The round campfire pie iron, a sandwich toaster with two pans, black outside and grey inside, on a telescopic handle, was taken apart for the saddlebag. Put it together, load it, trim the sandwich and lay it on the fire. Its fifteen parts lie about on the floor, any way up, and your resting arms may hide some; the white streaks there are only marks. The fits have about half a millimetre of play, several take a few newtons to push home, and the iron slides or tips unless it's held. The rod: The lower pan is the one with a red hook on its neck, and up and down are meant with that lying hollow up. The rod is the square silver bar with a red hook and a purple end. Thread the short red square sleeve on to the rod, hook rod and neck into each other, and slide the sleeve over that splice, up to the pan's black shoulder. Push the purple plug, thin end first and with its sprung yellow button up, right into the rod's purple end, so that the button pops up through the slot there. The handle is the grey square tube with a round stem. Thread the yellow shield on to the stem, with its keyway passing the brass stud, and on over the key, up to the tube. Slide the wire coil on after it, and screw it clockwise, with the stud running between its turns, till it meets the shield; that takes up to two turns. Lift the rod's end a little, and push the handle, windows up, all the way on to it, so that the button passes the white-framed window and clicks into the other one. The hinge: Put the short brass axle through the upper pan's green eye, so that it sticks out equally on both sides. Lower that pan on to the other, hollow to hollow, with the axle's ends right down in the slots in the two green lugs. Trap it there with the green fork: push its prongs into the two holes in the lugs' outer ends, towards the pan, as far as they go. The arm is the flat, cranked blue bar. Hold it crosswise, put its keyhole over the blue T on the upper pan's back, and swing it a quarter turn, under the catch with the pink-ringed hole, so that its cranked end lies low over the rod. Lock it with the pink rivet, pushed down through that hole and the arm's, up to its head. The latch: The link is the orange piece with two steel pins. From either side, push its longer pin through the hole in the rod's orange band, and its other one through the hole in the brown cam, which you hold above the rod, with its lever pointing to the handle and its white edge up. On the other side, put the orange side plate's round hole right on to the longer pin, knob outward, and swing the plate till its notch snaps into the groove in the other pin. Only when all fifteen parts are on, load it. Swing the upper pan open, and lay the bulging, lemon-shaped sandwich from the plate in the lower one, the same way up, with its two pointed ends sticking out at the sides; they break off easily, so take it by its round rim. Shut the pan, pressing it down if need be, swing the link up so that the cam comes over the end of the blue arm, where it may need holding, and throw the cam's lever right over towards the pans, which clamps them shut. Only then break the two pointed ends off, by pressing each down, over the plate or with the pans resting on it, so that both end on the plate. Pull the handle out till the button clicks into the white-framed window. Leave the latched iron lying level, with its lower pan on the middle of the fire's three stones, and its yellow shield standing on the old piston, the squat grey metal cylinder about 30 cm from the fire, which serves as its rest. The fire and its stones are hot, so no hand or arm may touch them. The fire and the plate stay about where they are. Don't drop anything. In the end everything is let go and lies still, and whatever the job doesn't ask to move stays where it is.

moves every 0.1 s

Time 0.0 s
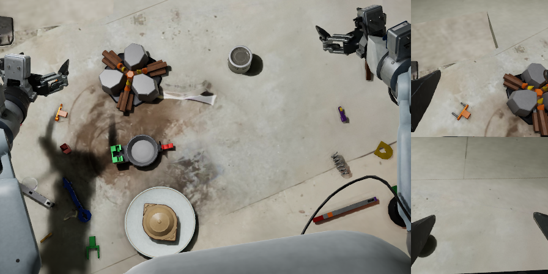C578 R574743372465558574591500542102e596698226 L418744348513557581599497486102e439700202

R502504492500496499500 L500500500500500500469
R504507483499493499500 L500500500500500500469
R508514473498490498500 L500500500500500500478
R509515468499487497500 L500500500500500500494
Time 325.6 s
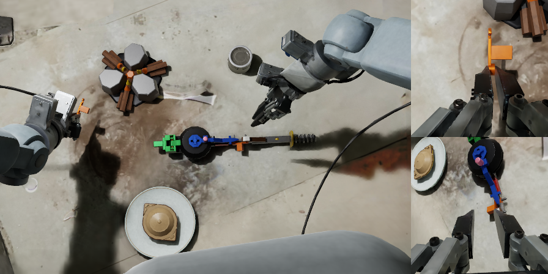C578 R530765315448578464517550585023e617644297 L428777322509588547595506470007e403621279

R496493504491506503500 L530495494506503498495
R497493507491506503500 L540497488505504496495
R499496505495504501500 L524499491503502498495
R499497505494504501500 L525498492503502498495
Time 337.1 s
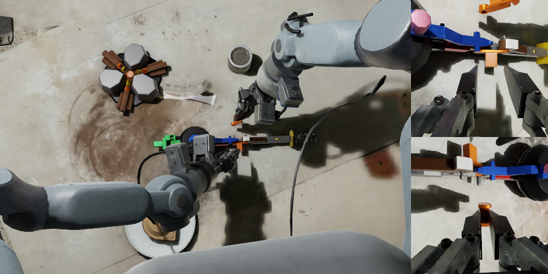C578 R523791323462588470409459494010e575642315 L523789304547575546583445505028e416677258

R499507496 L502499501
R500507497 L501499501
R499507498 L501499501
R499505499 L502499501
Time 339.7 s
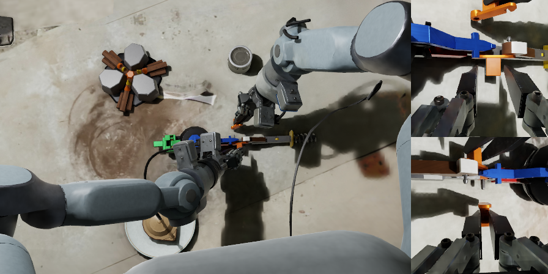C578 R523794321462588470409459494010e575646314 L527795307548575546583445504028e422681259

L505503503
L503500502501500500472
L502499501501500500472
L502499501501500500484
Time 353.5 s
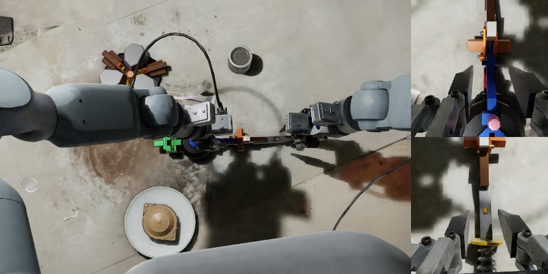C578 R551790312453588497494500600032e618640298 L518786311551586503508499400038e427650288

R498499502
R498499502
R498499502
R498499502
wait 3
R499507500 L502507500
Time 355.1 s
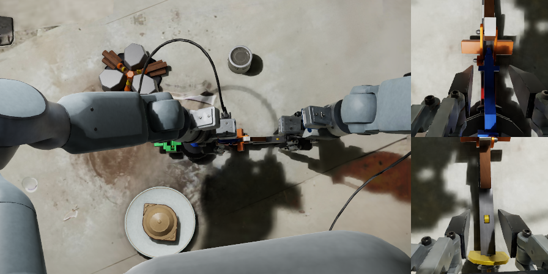C578 R548797312453588497494500600032e613646299 L521794310551586503508499400038e430658285

R498505501 L503505502
R500502501500500500494 L503501501501501500494
R500500501500500501494 L501500502501500500494
R500500500500500501488 L501499502500500500488e498503498
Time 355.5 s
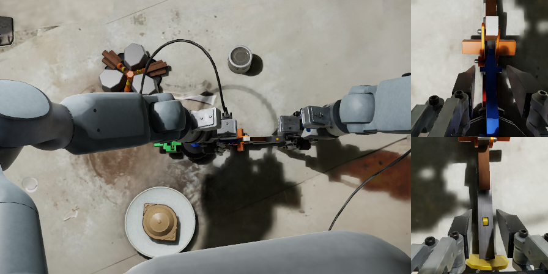C578 R548798312452588497494500600026e613647299 L521794310550586503508499400032e431658285

R500500500500500500488 L501499501500500500488
R500500499500500500488 L500500502500499499488
R500500499500500500489 L499501501500500500488
R500500500500500500491 L499501501500500500488
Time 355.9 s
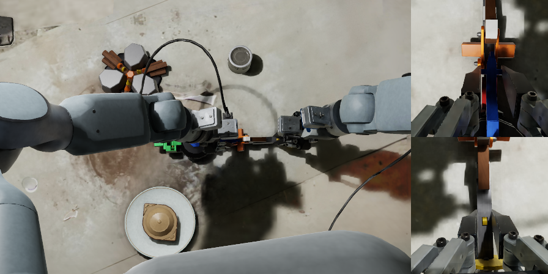C578 R548798312452588497494500600015e613647299 L522794310551586503508499400022e430659285

R500500500500500500492 L499501501501500500494
R500500499500500500495 L499500501501500500494
R500500499500500500495 L499500501500500500494
R500500500500500500504 L499501501500500500504
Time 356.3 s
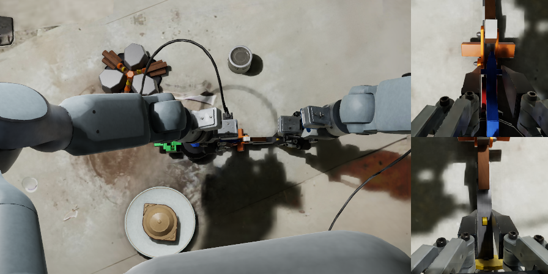C578 R548798312453588497494500600015e613647299 L522794310551586503508499400022e430659285

hold
hold
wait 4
L498490501500500502500
L496479501
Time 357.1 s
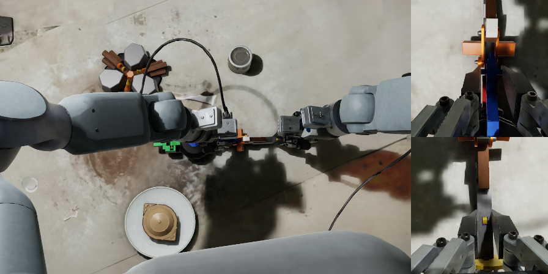C578 R548798312452588497494500600015e613647299 L521794310550587503508499400022e430658285

L497470500500500502500
L495470500500500503500
L494470499500501503500
L492471499500500503500
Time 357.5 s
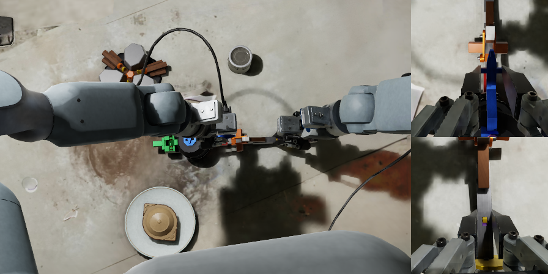C578 R547798312452588497494500600015e612647299 L517781311545589503508499400022e424649287

L489472499500500503500
L487472498
L485474499500500502500
L483476498499500503500
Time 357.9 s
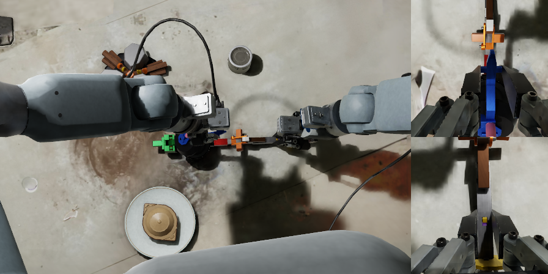C578 R547798312452588497494500600015e612647299 L511771310542591503508500400022e418640287

L481478497499501503500
L479480498500501503500
L477483498500500504500
L475484498500500504500
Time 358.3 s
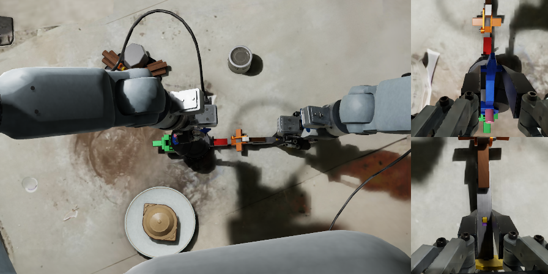C578 R547798312452588497494500600015e612647299 L504765310538593503508500400022e413633285

L474487498500500503500
L472489498500500503500e492476498
L471492497499501504500e494475499
L469494498500501505500
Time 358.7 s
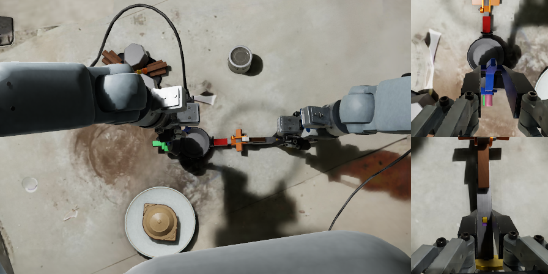C578 R547798312452588497494500600015e612647299 L492760309533594502507499400022e408624284

L469496498500500504500
L468498497499500504500
L480500498
L483503498500500503500e499491500
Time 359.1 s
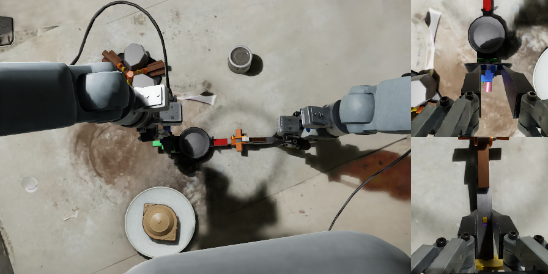C578 R547798312452588497494500600015e612647299 L483759309530595502508499400022e405620281

L481504497e499491500
L479504496500500503500
L484504496
L486504496
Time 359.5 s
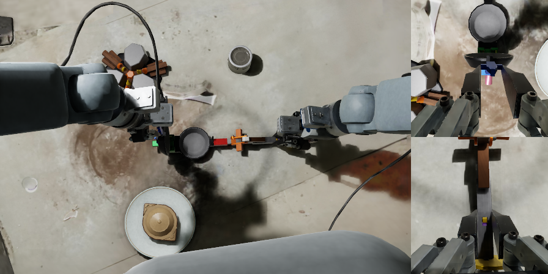C578 R547798312452588497494500600015e613647299 L478759309528596502508500400022e404617281

L487505496499500502500
L487505496
L488505496499500502500
L488505496
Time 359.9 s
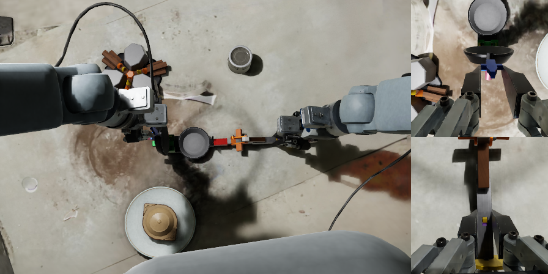C578 R547798312452588497494500600015e613647299 L475760308527596502508500400022e404617280

L489505496499500502500
L490504496e502497502
L494503496499500501517
L498502497500500501517
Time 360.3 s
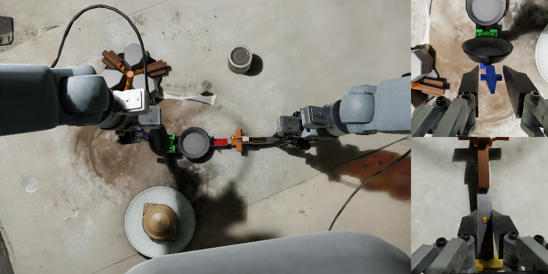C578 R547798312452588497494500600015e613647299 L471761308525597502508499400030e404616280

L502500499500500500512
L502499498
L503499497
L503499498
L503499498
L502499498
L502499498
L502499499
L502499499
L502499499
L502499499
L502499498
L502499499
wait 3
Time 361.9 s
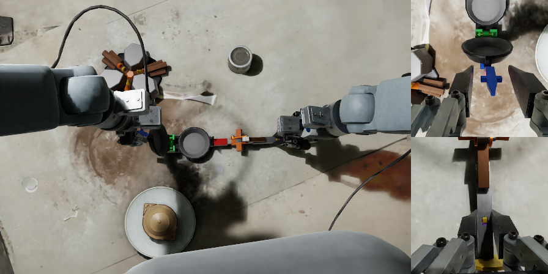C578 R547798312452588497494500600015e613647299 L471761307525597501508499400037e404616280

L501489499500500500540
L501479499500500500540
L500477493500494501540
L501480485499487501533
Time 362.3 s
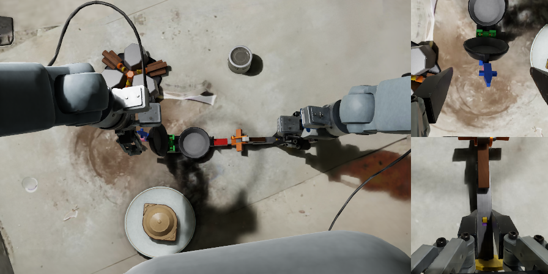C578 R547798312452588497494500600015e613647299 L471754306523597503515499401086e401612278

L503485477498484501521
L504488477498483501510e493493493
L505490474498484501500e498491497
L501491475499484502500
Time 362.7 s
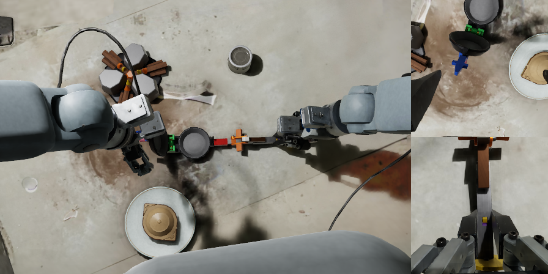C578 R547798312452588497494500600015e613647299 L473749297520598506540498408101e398610274

L501491474498483502500
L503491474498483501500e499495498
L505493475498484501500e506491505
L502496475498484502500
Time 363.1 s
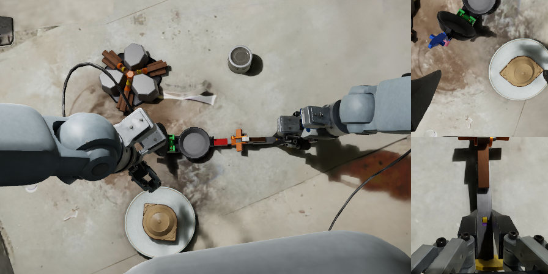C578 R547798312452588497494500600015e613647299 L474747288515598509563497422101e397610273

L503502475498483501500
L504507474498483501500e504512505
L503517475498483501500e508519509
L502524475498484502500
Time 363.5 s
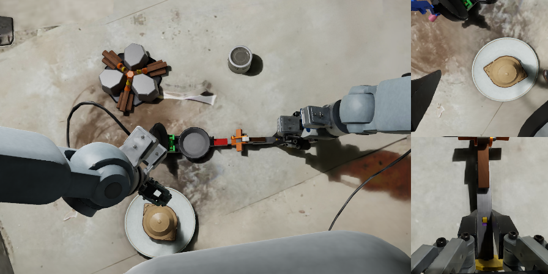C578 R547798312452588497494500600015e613647299 L475751279511599510581497442101e398617274

L501529474497483502500
L503530477498484501500
L501520486499490501500
L500520485498490502500
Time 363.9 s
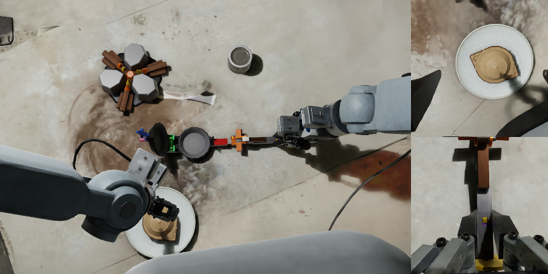C578 R547798312452588497494500600015e613647299 L476760270508599509590497457101e400629275

L501526485499485502500
L500521485498489501500
L500521485498489501500
L501526485499485502500
